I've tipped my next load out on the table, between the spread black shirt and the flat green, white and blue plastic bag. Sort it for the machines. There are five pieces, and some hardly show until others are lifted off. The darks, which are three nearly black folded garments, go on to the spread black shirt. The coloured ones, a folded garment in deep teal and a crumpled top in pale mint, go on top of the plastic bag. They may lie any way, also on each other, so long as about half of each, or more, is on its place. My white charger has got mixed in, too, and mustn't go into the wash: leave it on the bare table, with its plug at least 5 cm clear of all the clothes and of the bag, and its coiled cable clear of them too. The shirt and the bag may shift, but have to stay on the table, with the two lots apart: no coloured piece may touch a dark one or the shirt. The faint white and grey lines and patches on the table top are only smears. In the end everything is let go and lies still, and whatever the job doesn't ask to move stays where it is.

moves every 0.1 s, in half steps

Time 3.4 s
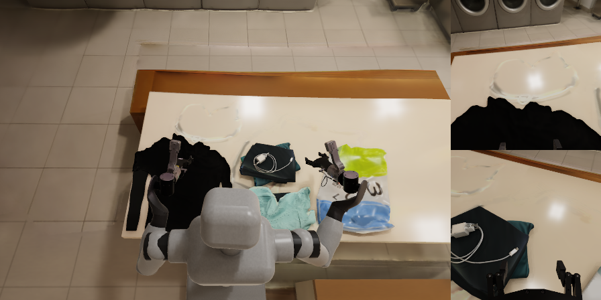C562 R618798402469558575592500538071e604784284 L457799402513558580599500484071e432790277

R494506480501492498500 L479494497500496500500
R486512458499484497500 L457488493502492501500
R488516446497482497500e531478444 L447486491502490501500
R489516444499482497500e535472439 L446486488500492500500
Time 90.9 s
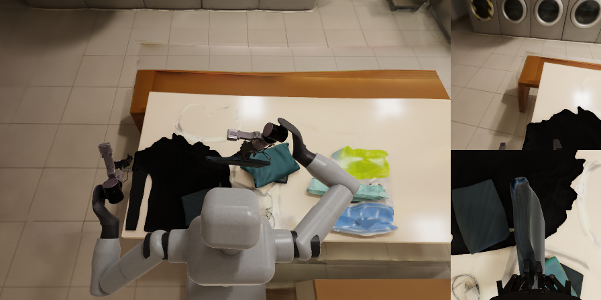C562 R522775391450586509508494600009e616732337 L387779390478553582596500527071e402765259

R441500508511496501492
R439500507511496501492
R439502509511498501492
R439502509511496501492
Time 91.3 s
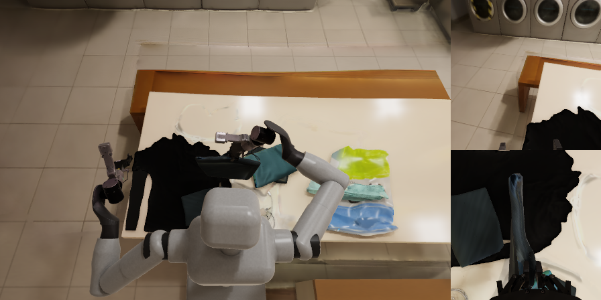C562 R510777393451586514505487599009e609734342 L387779390478553582596500527071e402765259

R441502508511496501492e465502523
R441504508511498501492
R443504509511496501492
R440502510511496501492
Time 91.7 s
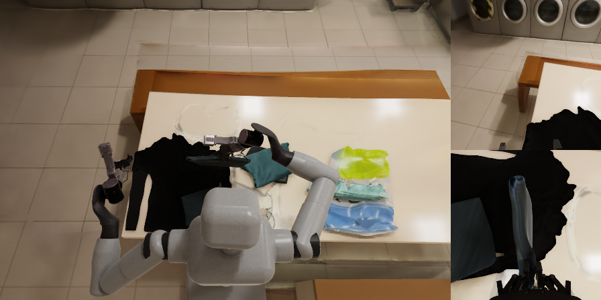C562 R499778394450585519503479598009e601736346 L387779390478553582596500527071e402765259

R441504508509498500492
R440506505509496500492
R439508507511496501492
R444514503511496501492
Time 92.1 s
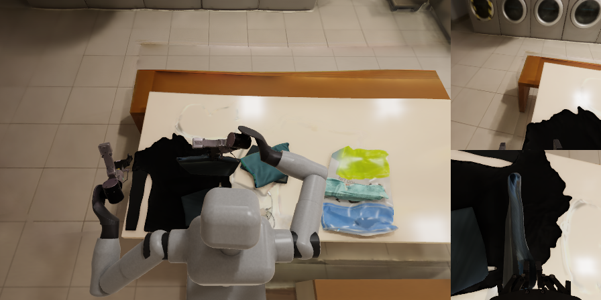C562 R487780395450583524500473596009e593738350 L387779390478553582596500527071e402765259

R444518496511496501492
R458530485502498501492
R470538475493500501492
R486542469489502499492e492516498
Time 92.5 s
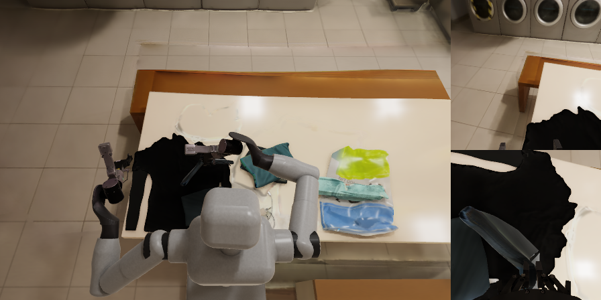C562 R480787391450583523499473596009e587743350 L387779390478553582596500527071e402765259

R493540464491500500492e500514496
R500534462493500501492
R501534454491500500492
R499528449489500499492
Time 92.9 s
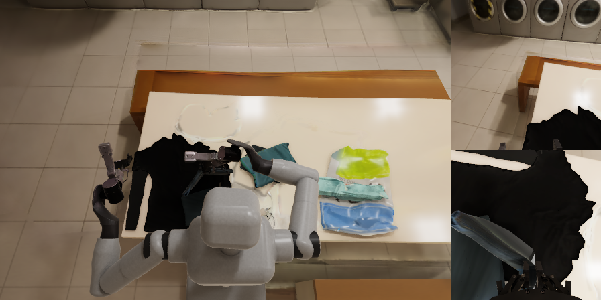C562 R480794383450585517499479598009e588747348 L387779390478553582596500527071e402765259

R499524445489500499492
R499520449491500500492
R499516451490500502492
R499516449490502502492
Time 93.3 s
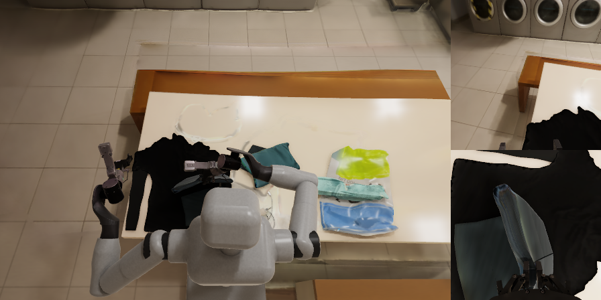C562 R480799371450586511499487599009e589752346 L387779390478553582596500527071e402765259

R499516449491502500492
R499518449491500500492e507512490
R497516450492500503492e509510491
R500522452493500501492
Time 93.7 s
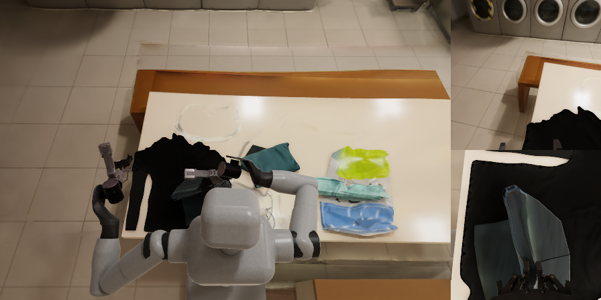C562 R480803360450586505499494600009e590756343 L387779390478553582596500527071e402765259

R501526450491500500492
R500530452491500500492
R500532456491500500492
R500536458
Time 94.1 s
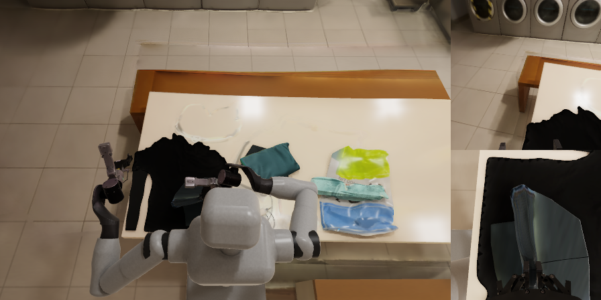C562 R480809351450586500499500600009e590761340 L387779390478553582596500527071e402765259

R500540458e506516487
R499542460e508510488
R503544466
R502546468
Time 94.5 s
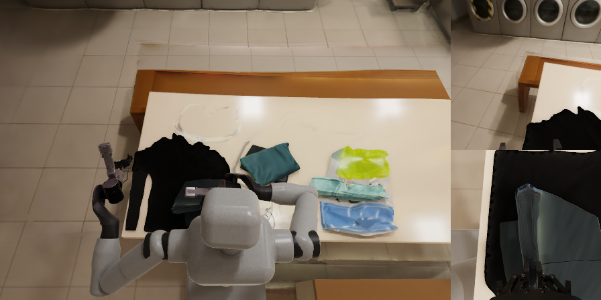C562 R480818343449586499499500600009e591764337 L387779390478553582596500527071e402765259

R501548470
R499528482
R500526485e500494504
R500528487e501492507
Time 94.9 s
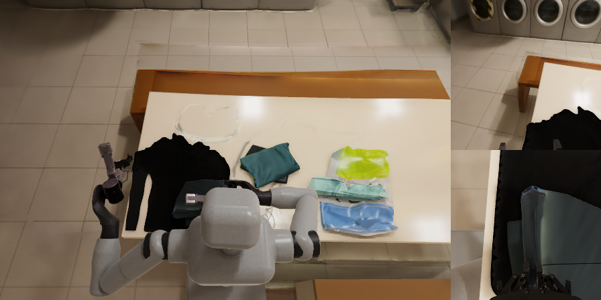C562 R479825338449586499499501600009e592767335 L387779390478553582596500527071e402765259

R503530488
R502518496
R502514496
R500514496
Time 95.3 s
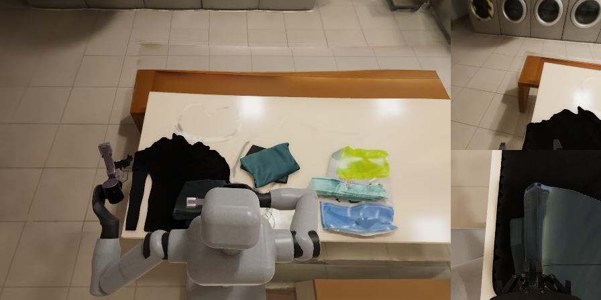C562 R480829336449586499499500600009e592767335 L387779390478553582596500527071e402765259

R501514494e497488512
R500512496e497484516
R501510503
R499510502
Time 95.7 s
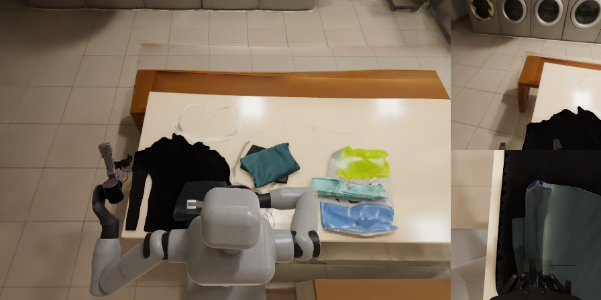C562 R480831334449586499499501600009e592765336 L387779390478553582596500527071e402765259

R500510500
R499508502
R499504502503502499527e495488511
R498500504503502499527e497488512
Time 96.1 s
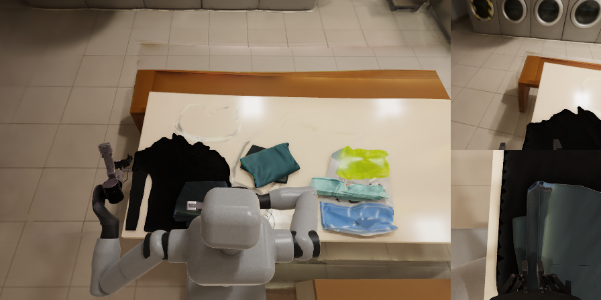C562 R480833333450587499500501600022e592765336 L387779390478553582596500527071e402765259

R499498506503498499521
R497496505502500501505
R497498505
R498498504
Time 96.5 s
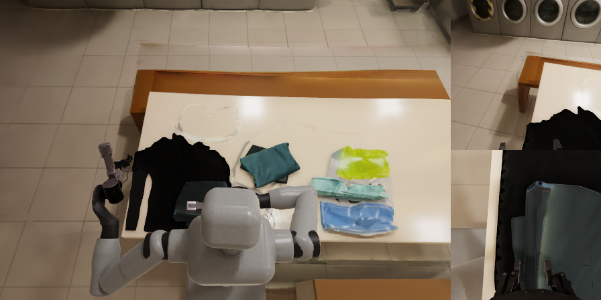C562 R480833334450587500499500600035e591764337 L387779390478553582596500527071e402765259

hold
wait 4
R499472502
R501444503
R527426519503496497506
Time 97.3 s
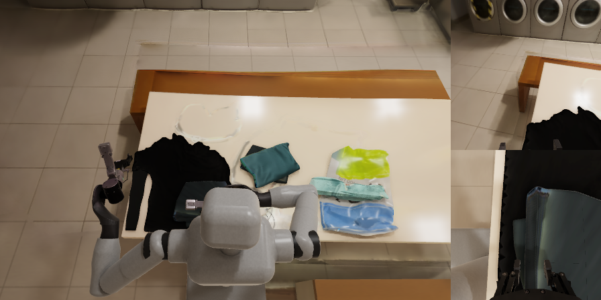C562 R481826334450587499499500600036e593761338 L387779390478553582596500527071e402765259

R556424532505494494506
R573430547507492490510e553402533
R580438550507492490507e556386531
R576452551510492489509
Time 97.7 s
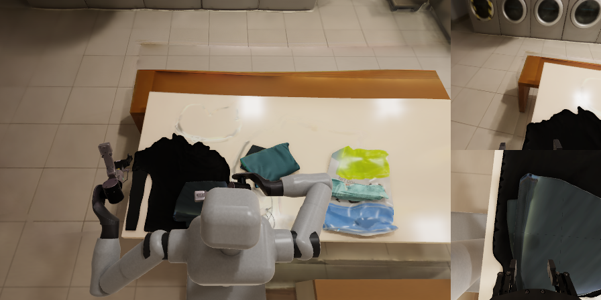C562 R495812341456590499493497600047e602745343 L387779390478553582596500527071e402765259

R566462539507494490505
R555470530506494492506
R550474530505496494500e529428498
R549480527503496493506e527428495
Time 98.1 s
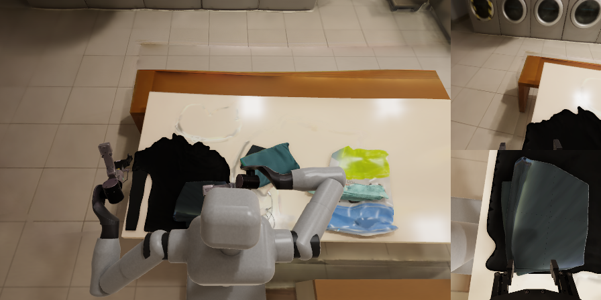C562 R505806347460592500488495599054e609731342 L387779390478553582596500527071e402765259

R552484531504496491505
R553488529503496493505
R553490529503496493500
R554496527503496493500
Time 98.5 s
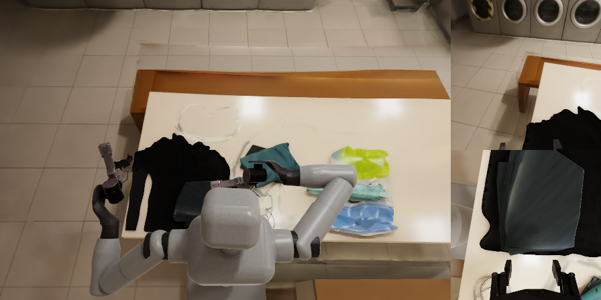C562 R515803352464593501484493598059e614722340 L387779390478553582596500527071e402765259

R553500529505496494500
R555506528503498493500
R555508528503498493500
R555512528503498493500
